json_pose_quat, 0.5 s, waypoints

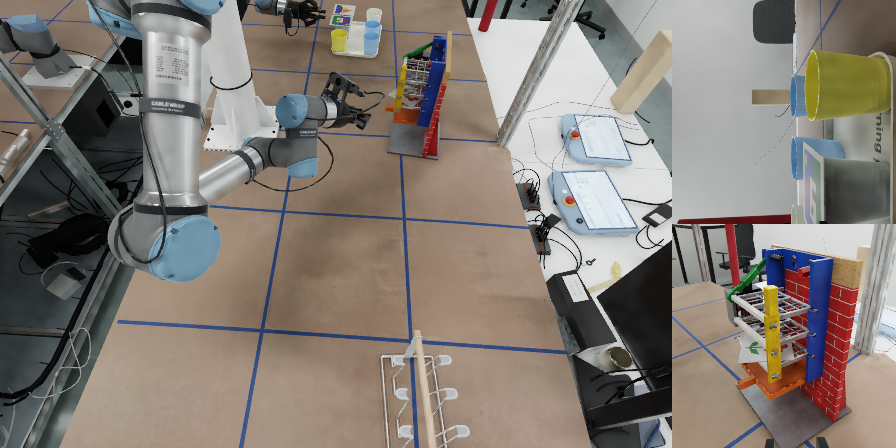R 440 -236 276, 58 65 -50, 74 -67 0, 32. L 247 703 113, 99 -8 -8, -8 1 -100, 22. Camera 403 -1124 972, -2 58 -82, 100 6 1
{"right": {"position": [0.440, -0.236, 0.276], "rotation": [0.205, -0.791, -0.352, -0.457], "gripper": 0.032}, "left": {"position": [0.247, 0.703, 0.113], "rotation": [0.460, -0.497, 0.540, -0.500], "gripper": 0.022}}

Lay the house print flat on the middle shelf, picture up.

{"right": {"position": [0.440, -0.235, 0.276]}, "left": {"position": [0.285, 0.701, 0.091], "rotation": [0.463, -0.500, 0.538, -0.497], "gripper": 0.020}}
